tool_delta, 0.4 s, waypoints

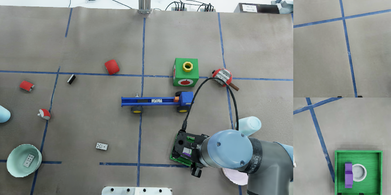R 179 705 37, 1 100 0, 34 0 94, 29. L -839 582 242, -3 100 -4, 99 2 -17, 26. Camera 807, 1 94 35, 100 -1 0

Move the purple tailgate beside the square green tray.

R519500548500500500499 L500500500500500500501
